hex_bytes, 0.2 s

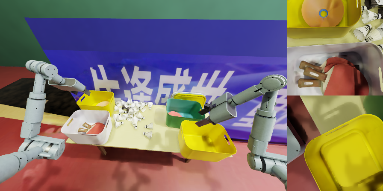R 328 460 345, -34 91 22, 55 1 84, 88. L -432 435 542, 5 86 51, 99 0 -11, 88. Base. Head 0 40. Camera 868, 0 64 76, 100 -1 0

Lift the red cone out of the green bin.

80080080080080080003080080080080080080001187A7D0812800800
